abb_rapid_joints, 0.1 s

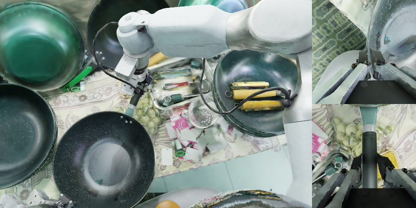R joints -135 -76 82 73 31 2 -62, 514 -30 95, -10 9 -99, 69 73 0, 27. L joints 149 -8 -92 -140 -153 6 -58, 236 266 82, 15 -17 -97, 58 -78 22, 7. Camera 140 34 939, 35 -12 -93, -33 -94 0
T_ROB_R: MoveAbsJ [-135.3,-76.1,82.4,72.8,31.5,2.3,-62.0], vmax, fine, tool0;
T_ROB_R: g_MoveTo 27.1;
T_ROB_L: MoveAbsJ [149.3,-7.9,-91.8,-139.6,-153.1,5.5,-57.5], vmax, fine, tool0;
T_ROB_L: g_MoveTo 7.0;

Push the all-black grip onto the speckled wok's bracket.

T_ROB_R: MoveAbsJ [-135.4,-76.3,82.4,72.8,31.7,2.5,-62.1], vmax, fine, tool0;
T_ROB_R: g_MoveTo 41.7;
T_ROB_L: g_MoveTo 0.0;
